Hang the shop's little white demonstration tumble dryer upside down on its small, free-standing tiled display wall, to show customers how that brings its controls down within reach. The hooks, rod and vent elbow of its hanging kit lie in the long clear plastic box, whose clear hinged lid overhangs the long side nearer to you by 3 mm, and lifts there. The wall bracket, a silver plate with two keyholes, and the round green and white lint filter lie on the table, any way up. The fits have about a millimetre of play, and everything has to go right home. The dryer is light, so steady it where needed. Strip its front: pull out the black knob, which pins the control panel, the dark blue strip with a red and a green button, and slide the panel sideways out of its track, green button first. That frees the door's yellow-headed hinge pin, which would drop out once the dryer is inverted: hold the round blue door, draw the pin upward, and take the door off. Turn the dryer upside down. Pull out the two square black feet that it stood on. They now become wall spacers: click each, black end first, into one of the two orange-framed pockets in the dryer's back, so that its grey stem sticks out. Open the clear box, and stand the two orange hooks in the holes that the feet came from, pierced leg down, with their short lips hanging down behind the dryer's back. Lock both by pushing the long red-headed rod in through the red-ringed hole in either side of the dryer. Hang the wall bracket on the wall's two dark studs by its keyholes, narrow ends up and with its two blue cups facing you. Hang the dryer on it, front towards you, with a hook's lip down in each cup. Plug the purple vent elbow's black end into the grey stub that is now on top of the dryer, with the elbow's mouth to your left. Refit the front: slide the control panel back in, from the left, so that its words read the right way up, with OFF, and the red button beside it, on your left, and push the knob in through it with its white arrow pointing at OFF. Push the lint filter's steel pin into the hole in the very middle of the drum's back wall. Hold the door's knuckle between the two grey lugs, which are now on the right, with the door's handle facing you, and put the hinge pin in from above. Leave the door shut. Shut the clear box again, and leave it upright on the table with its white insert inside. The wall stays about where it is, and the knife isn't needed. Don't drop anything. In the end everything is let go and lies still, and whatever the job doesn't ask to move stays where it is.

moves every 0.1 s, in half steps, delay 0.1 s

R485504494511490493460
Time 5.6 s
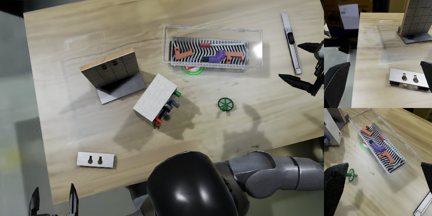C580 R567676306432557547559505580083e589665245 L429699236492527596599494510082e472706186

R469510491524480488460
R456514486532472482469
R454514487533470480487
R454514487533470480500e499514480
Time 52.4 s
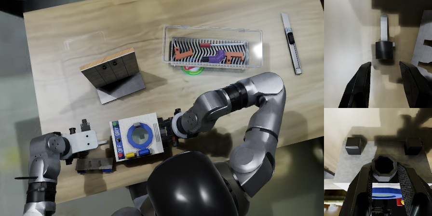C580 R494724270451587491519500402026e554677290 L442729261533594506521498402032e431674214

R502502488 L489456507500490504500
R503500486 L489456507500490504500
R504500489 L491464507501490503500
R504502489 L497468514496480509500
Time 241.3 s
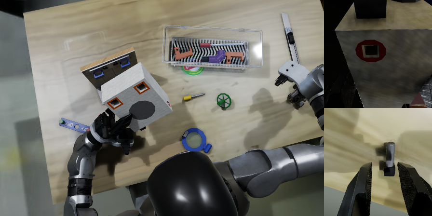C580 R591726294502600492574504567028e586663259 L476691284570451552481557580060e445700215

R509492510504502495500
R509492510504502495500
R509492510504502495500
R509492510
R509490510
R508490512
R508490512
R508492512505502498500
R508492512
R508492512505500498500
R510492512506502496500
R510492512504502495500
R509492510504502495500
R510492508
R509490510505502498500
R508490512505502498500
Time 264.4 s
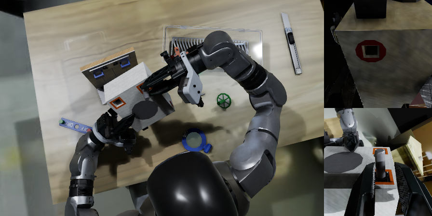C580 R486668287414531459452424543020e557682287 L478690284569451553481558579060e445701214

R529480507493502502514 L504500506495498496490
R530478505490502503508 L502502505495498496490
R531478503490500503500e529478492 L502500505495498496490
R531476503490500503500e531474490 L505502504495498496490
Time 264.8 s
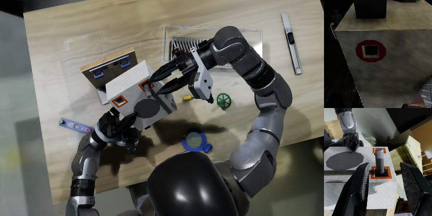C580 R490665288414529459453425546034e560680286 L479690285568451554481559578060e445701214

R521484501491500501500 L503502503
R515482493486500503500 L503502503
R519480490482502504500 L502500505497498497490
R523476485479504505500 L502500505495498496490
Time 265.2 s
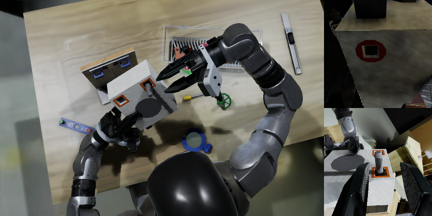C580 R494663288413527458453427550034e564677285 L480690285568451554481560578060e446702214

R522472481478504507500 L502500505496498494490
R519474484481502506500 L502502505495498496490
R520476482479502505500 L504502506495498496490
R523480483477502504500e530488477 L505502504495496496490
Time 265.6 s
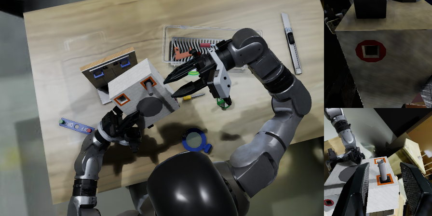C580 R498660285412519457456432559034e569676282 L481689285567451555482561577060e446702214

R525480479473502503500 L505500504495498496490
R522480482477500504500 L505500504495498496490
R522482481474500505500 L504498506495498496490
R524486481473502505500 L506498507496498494490
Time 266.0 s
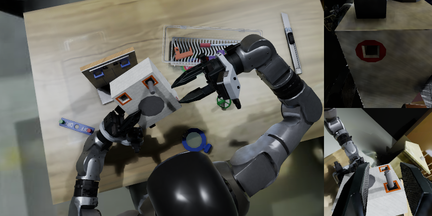C580 R502657282411512455457440568034e573675278 L482689286566451557482563576060e446702214

R525488479469502503500 L507500505496498494490
R526490478469500503500 L509500505496498494490
R526496478467500503500 L509500505495496496490
R522498481470500501500 L507498505495496496490
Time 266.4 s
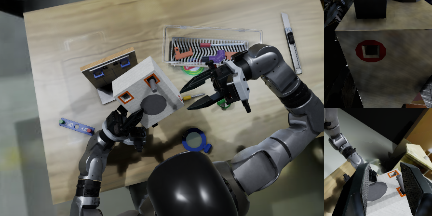C580 R506657279411503455459454578034e577677272 L483689286565451557483564575060e447703214

R522502482470500501500 L507500505495496496490
R522506482468498501500 L509498505496498494490
R519508484470498501500 L506500507496498494490
R516512485468498499500 L507500505496498494490
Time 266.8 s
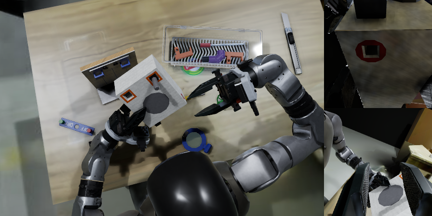C580 R510658276411494455459469586034e580680266 L485688287564451559483565574060e448704214

R516518485467500498500 L507500505493498495490
R516520487469500497500 L509498505495498496490
R516520487469500497500 L509498505495498496490
R513522488469498497500 L509500505496498494490
